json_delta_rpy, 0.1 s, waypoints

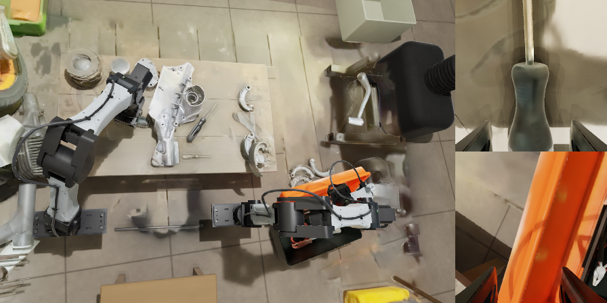R 64 -598 380, 44 -23 -87, -82 -50 -29, 48. L 353 106 284, 1 4 -100, 95 -31 0, 56. Camera 28 21 1278, 19 -25 -95, -4 -97 24

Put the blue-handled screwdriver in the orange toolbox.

{"right": {"rotation": {"roll": -0.3, "pitch": -0.1, "yaw": 0.5}}, "left": {"position": {"x": -0.9, "y": -0.7, "z": -22.8}, "rotation": {"roll": 0.5, "pitch": 0.7, "yaw": 0.1}}}
